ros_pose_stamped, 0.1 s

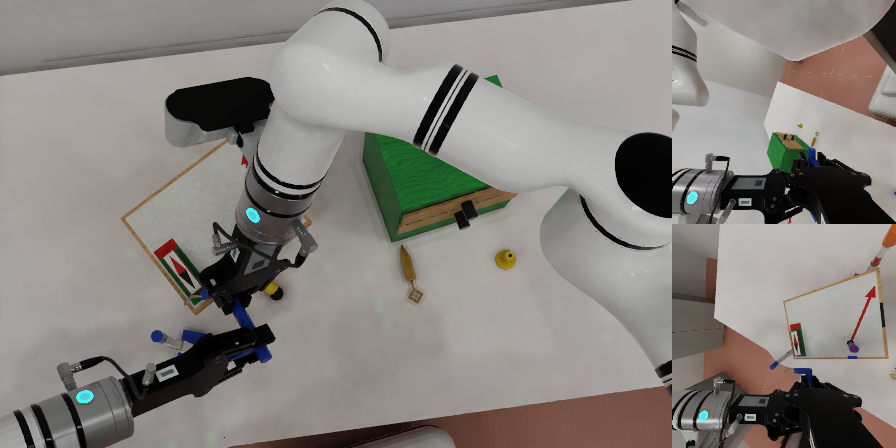R 301 89 239, -28 38 -88, 22 -87 -44, 12. L 250 77 243, 21 -87 -45, -30 38 -87, 26. Camera 171 13 935, 25 -6 -97, -23 -97 0
right_pose: {position: {x: 0.3009, y: 0.0890, z: 0.2389}, orientation: {x: -0.960, y: -0.140, z: 0.117, w: 0.214}}
right_gripper: {position: 0.0117}
left_pose: {position: {x: 0.2503, y: 0.0770, z: 0.2426}, orientation: {x: -0.186, y: 0.831, z: -0.523, w: 0.006}}
left_gripper: {position: 0.0261}

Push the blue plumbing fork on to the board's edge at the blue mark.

right_pose: {position: {x: 0.3011, y: 0.0890, z: 0.2389}, orientation: {x: -0.960, y: -0.140, z: 0.117, w: 0.214}}
right_gripper: {position: 0.0000}
left_pose: {position: {x: 0.2504, y: 0.0771, z: 0.2424}, orientation: {x: -0.186, y: 0.832, z: -0.523, w: 0.006}}
left_gripper: {position: 0.0227}
